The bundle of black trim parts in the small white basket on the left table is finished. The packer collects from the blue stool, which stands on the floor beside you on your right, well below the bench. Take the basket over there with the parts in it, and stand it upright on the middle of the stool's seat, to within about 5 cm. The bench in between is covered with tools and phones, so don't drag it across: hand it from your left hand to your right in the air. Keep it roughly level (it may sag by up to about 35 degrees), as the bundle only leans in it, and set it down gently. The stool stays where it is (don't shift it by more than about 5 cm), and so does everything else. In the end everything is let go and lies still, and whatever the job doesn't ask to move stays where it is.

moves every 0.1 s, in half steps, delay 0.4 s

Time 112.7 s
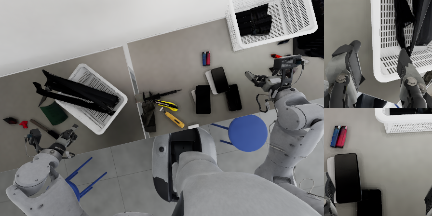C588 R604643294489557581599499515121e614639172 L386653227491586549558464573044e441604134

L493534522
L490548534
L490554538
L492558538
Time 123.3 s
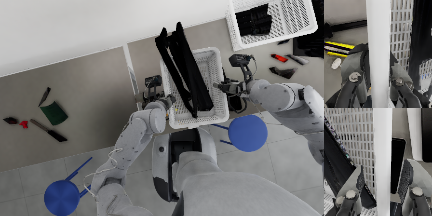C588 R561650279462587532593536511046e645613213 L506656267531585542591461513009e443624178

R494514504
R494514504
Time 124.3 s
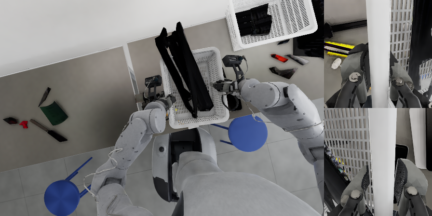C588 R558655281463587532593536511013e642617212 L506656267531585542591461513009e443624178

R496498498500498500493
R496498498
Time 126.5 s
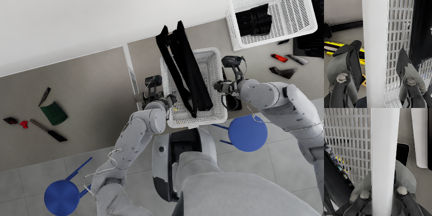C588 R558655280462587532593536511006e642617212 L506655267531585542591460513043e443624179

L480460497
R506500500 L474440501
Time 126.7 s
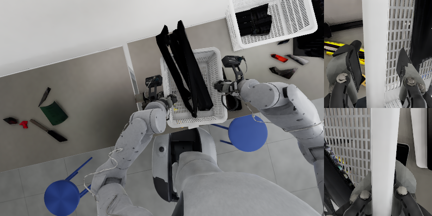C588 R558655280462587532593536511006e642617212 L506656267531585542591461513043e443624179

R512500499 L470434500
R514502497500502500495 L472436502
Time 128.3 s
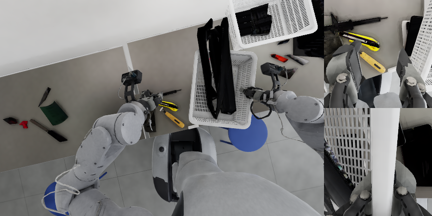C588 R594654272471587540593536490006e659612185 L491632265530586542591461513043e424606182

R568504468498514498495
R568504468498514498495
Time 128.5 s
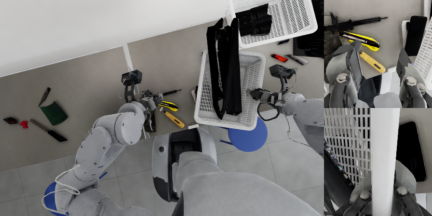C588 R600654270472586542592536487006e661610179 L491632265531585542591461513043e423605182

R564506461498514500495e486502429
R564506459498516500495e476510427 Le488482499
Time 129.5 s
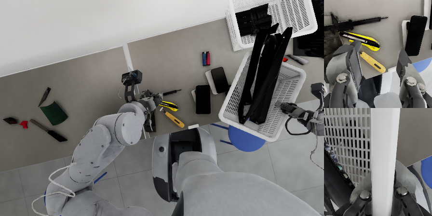C588 R634655253486587548585535461006e655607146 L491632265531586542591461513043e421601182

R539508438498520502495
R538510436498522502495 Le494490498
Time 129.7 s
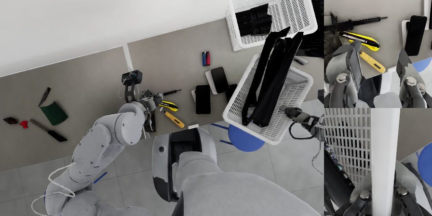C588 R639655248490587549582535455006e650607139 L491632265531586542591461513043e421601182

R534510434498522502495 Le494490498
R534510434500520500495
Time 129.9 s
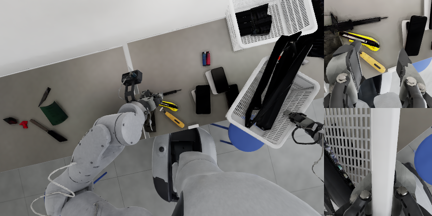C588 R644656242493587549579535449006e644607133 L491632265531586542591461513043e421601182

R530510434500520500495
R528510431498522502495
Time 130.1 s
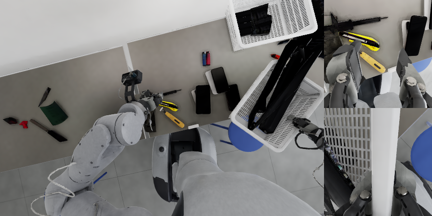C588 R648656236497587549575535443006e639606127 L491632265531585542591461513043e421601183

R524510431498522502495
R524510429500520500495e422488470
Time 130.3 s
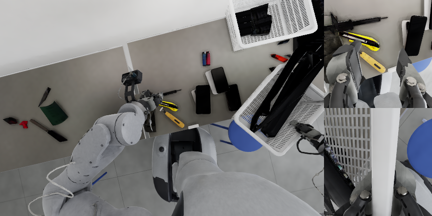C588 R652657230501587550571535438006e632605122 L491632265530586542591461513043e420600183

R522510429500520500495e419488476
R522510429498522502495
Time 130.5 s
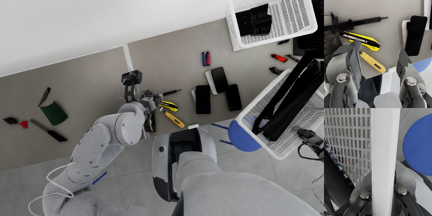C588 R655658223504587549565535433006e626603118 L491632265530586542591461513043e420600183

R522510429498522502495
R522514429500522502495
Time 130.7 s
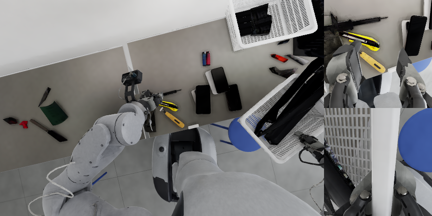C588 R657659217508587549561535429006e618601115 L491632265531585542591461513043e420600183

R524518429500522500495
R522520429498522500495
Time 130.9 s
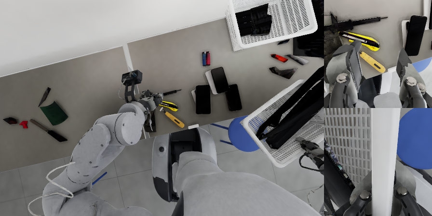C588 R660660210511587548555535424006e611600113 L491632265531586542591461513043e420600183

R520524431498522502495
R520528433500522502495
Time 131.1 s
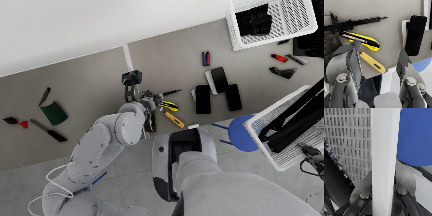C588 R662661203515587548549535420006e605598112 L491632265531586542591461513043e420600183

R521536437500522502495
R519540439500520502495
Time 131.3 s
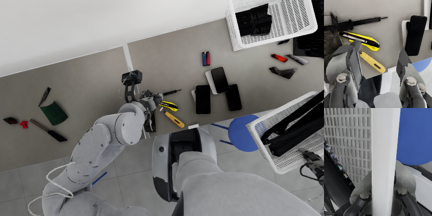C588 R665662196519587546543535417006e599597111 L491632265531586542591461513043e420600183

R517546447500518502495
R517552453500518502495
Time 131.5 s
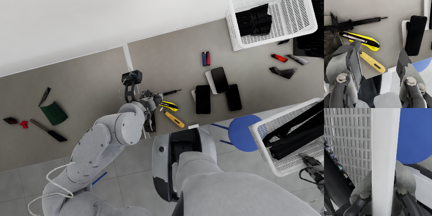C588 R667665190522587545537535414006e595596111 L491632265531586542591461513043e420600183

R512560463500516502495e500504502
R510564468500514502495e506506500
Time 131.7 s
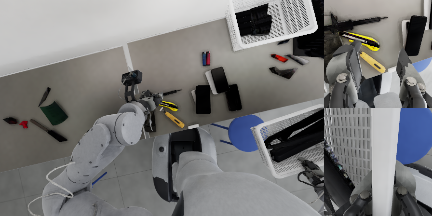C588 R670669183525587543530535411006e592596112 L491632265531586542591461513043e420600183

R505568476500512502495
R505570484500510500495
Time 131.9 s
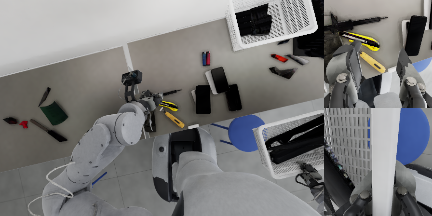C588 R672674178528587541524535409006e590597112 L491632265531586542591461513043e420600183

R500572496500506502495
R500574500500506502495e522526509
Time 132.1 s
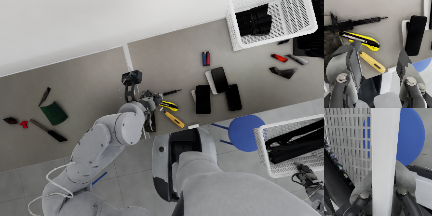C588 R673680174530587539519535408006e590598113 L491632265531586542591461513043e420600183

R502574506502504502495e525526511
R500574506502504502495
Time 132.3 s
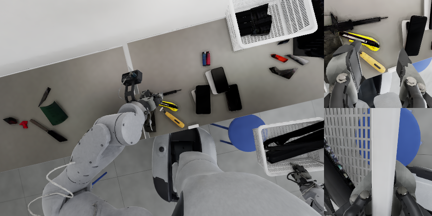C588 R674687172533587537515534407006e591601114 L491632265531586542591461513043e420600183

R500572508
R500572508500504500495
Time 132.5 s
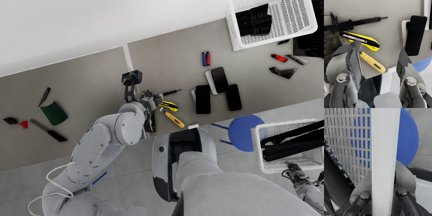C588 R675694171534587536512534407006e592604115 L491632265531586542591461513043e420600183

R500574508
R500574508502504502495
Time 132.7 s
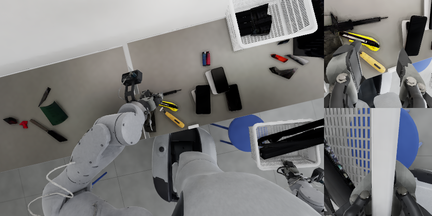C588 R675702171534587536510535407006e594607117 L491632265531586542591461513043e420600183

R500572508
R502572508500502500495
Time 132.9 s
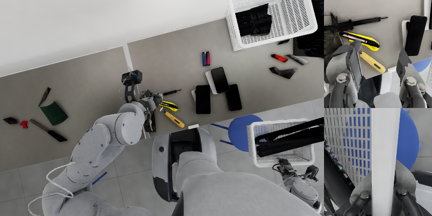C588 R675709171535587535508534406006e595611119 L491632265531586542591461513043e420600183

R499572510
R499572510500500502495
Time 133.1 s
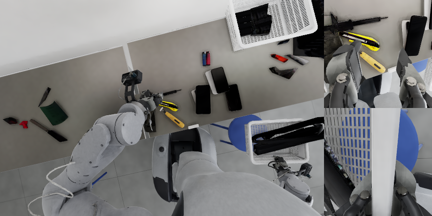C588 R675717172535587535507535406006e597614122 L491632265531586542591461513043e420600183

R499572510
R502568508
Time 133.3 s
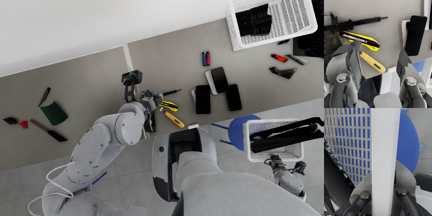C588 R676724172536587534505535406006e598618125 L491632265531586542591461513043e420600183

R500542508
R502536506
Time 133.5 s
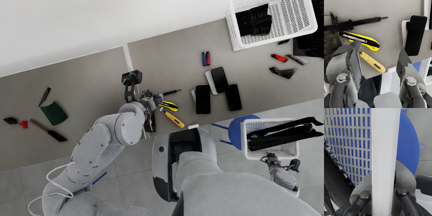C588 R675731172535587534505535406006e601621129 L491632265531586542591461513043e420600183

R504538506
R500540506
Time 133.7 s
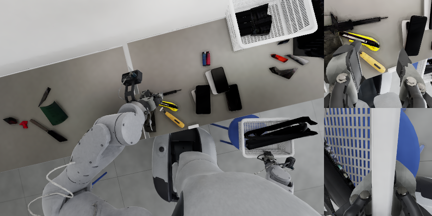C588 R675738172535587534504535406006e603624132 L491632265531586542591461513043e420600183

R500526506
R502520506
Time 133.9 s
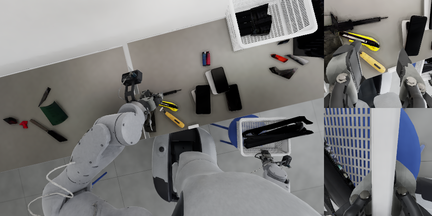C588 R676742173535587534504535406006e605626135 L491632265531586542591461513043e420600183

R504520504
R502518504
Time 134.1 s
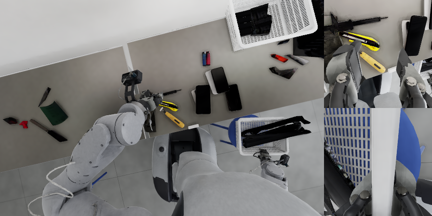C588 R675746173535587534504535406006e607628137 L491632265531586542591461513043e420600183

R502514504
R502512502
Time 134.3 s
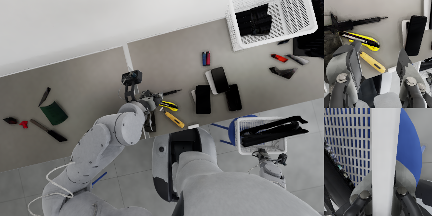C588 R675748173535587534504535406006e608629139 L491632265531586542591461513043e420600183

R504512502
R504514502
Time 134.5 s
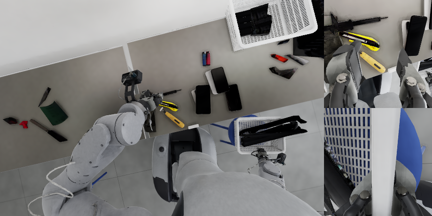C588 R675750173535587534504535406006e610630141 L491632265531586542591461513043e420600183

R504512504
R502504504
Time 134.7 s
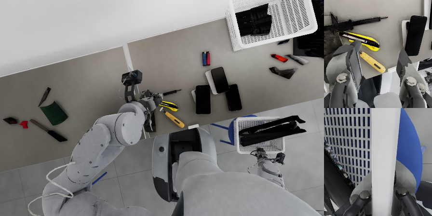C588 R675752173535587534504535406006e610631142 L491632265531586542591461513043e420600183

R502500502
hold
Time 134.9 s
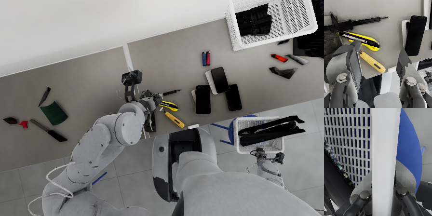C588 R675753173535587534504535406006e612631143 L491632265531586542591461513043e420600183

hold
R504498502
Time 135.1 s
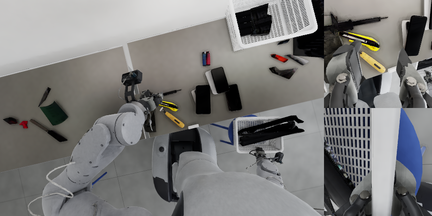C588 R675754173535587534504535406006e612631144 L491632265531586542591461513043e420600183

R504498502
hold
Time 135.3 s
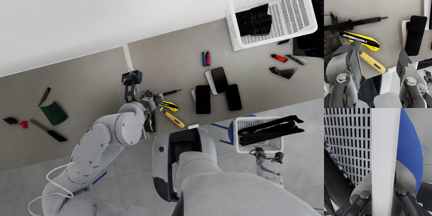C588 R675754173535587534504535406006e612632144 L491632265531586542591461513043e420600183

hold
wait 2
R500500500500502500538
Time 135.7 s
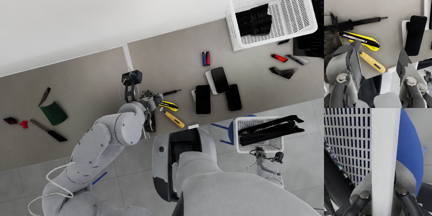C588 R676754174535587534505535406006e612631144 L491632265531586542591461513043e420600183

R500500500500502500538
R498500500500500500528
R496502498500500500509
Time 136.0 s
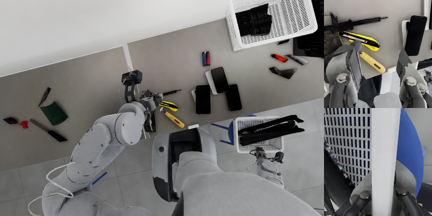C588 R676754173535587534505535406006e613631144 L491632265531586542591461513043e420600183

R496502496
R496504496
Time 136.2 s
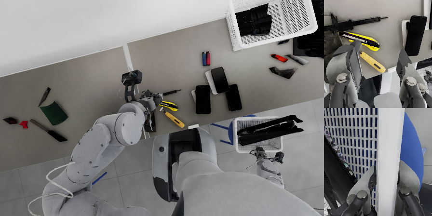C588 R676753174535587534505535406033e613631144 L491632265531586542591461513043e420600183

R496502498
hold
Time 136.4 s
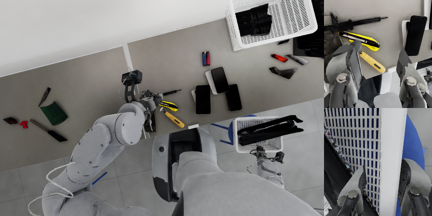C588 R676753174536587535505535407042e613631144 L491632265531586542591461513043e420600183

R492482494
R487466485
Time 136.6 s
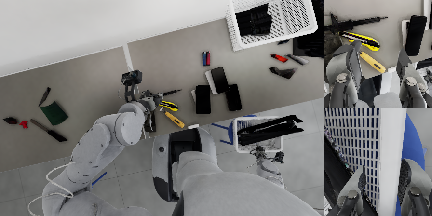C588 R676754174535587534505535406042e612631144 L491632265531586542591461513043e420600183

R475440473
R466422464
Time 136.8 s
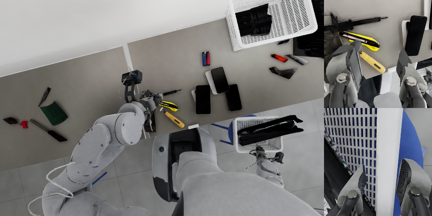C588 R676754174535587535505535407042e612631144 L491632265531586542591461513043e420600183

R462414460
R462414458
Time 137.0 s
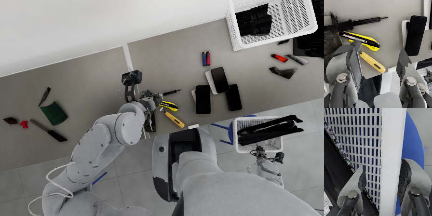C588 R674750173535587535505535406042e609629140 L491632265531586542591461513043e420600183

R472430466
R479448473
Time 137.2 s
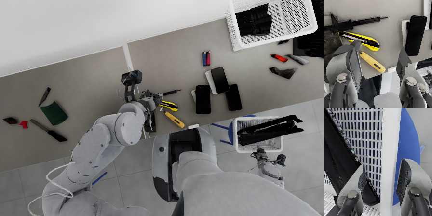C588 R671743170535587535505535407042e603625134 L491632265531586542591461513043e420600183

R489474487
R496492494
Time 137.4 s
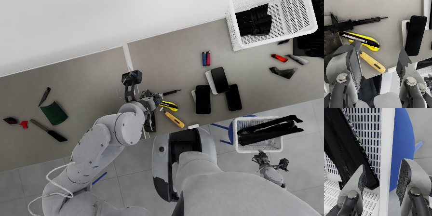C588 R668734167535587535505535407042e597620128 L491632265531586542591461513043e420600183

hold
hold
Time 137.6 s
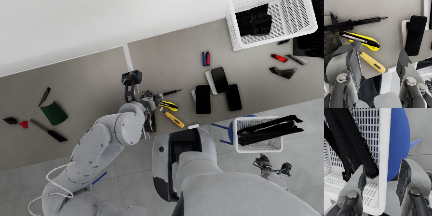C588 R665729164535587535505535407042e593616124 L491632265531586542591461513043e420600183

hold
hold
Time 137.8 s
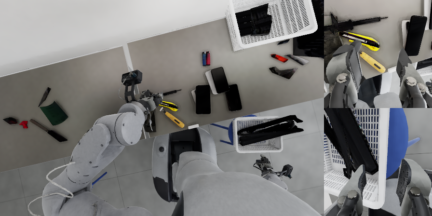C588 R665728163536587534505535406042e592615123 L491632265531586542591461513043e420600183

hold
hold
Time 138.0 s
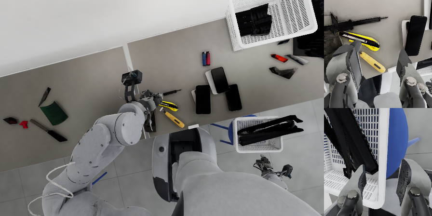C588 R665728163535587534505535406042e592615123 L491632265531586542591461513043e420600183

hold
hold
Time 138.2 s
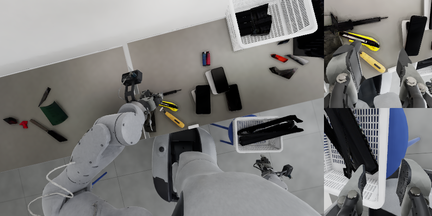C588 R665728163535587534505535406042e592615123 L491632265531586542591461513043e420600183

hold
hold
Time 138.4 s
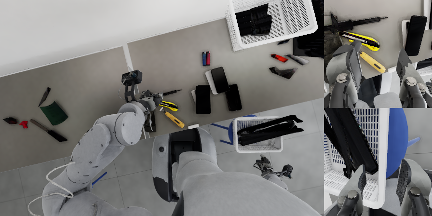C588 R665728163535587534505535406042e592615123 L491632265531586542591461513043e420600183

hold
hold
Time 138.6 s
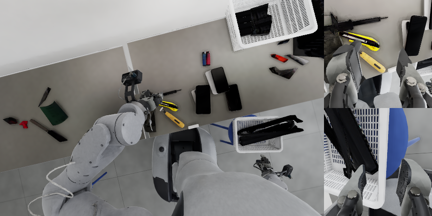C588 R665728163535587534505535406042e592615123 L491632265531586542591461513043e420600183

done
